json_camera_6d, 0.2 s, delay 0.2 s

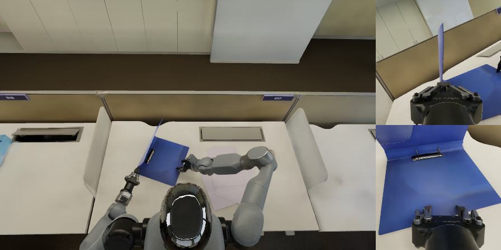R -60 277 1492, -56 12 82, 56 -67 48, 61. L -303 256 1338, 26 -71 66, 86 48 19, 3. Camera 1502, 3 -57 -82
{"right": {"position": [-0.060, 0.277, 1.492], "rotation": [-0.611, -0.728, -0.311, 0.557, -0.675, 0.484], "gripper": 0.061}, "left": {"position": [-0.303, 0.256, 1.338], "rotation": [0.449, -0.515, -0.730, 0.856, 0.482, 0.186], "gripper": 0.003}}

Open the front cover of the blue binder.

{"right": {"position": [-0.058, 0.282, 1.494], "rotation": [-0.616, -0.728, -0.300, 0.559, -0.673, 0.485], "gripper": 0.060}, "left": {"position": [-0.331, 0.241, 1.333], "rotation": [0.198, -0.626, -0.755, 0.935, 0.352, -0.047], "gripper": 0.000}}
